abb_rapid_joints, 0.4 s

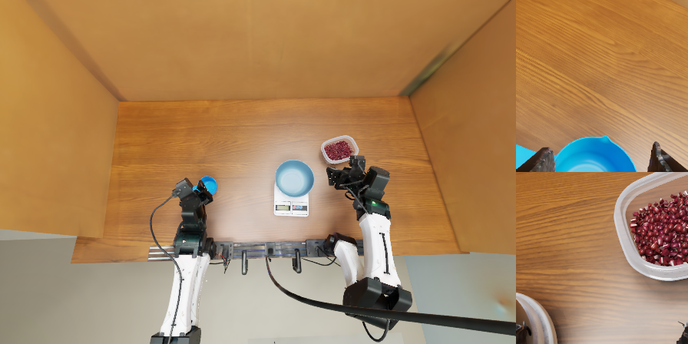R joints -19 56 33 -23 -26 -5, 293 -275 154, 75 19 -63, 6 -97 -23, 74. L joints -2 25 17 -21 -16 -26, 242 285 156, 85 24 -47, 40 -88 27, 49. Camera 36 43 898, 33 0 -95, -2 -100 -1
T_ROB_R: MoveAbsJ [-19.5,56.3,32.8,-22.5,-25.9,-4.6], vmax, fine, tool0;
T_ROB_R: g_MoveTo 73.9;
T_ROB_L: MoveAbsJ [-2.4,25.0,17.0,-21.0,-16.3,-26.4], vmax, fine, tool0;
T_ROB_L: g_MoveTo 48.6;

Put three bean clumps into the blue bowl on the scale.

T_ROB_R: MoveAbsJ [-19.0,78.9,59.9,-42.8,-19.9,-19.6], vmax, fine, tool0;
T_ROB_R: g_MoveTo 72.5;
T_ROB_L: MoveAbsJ [0.0,39.1,30.3,-31.7,-16.8,-45.2], vmax, fine, tool0;
T_ROB_L: g_MoveTo 48.0;
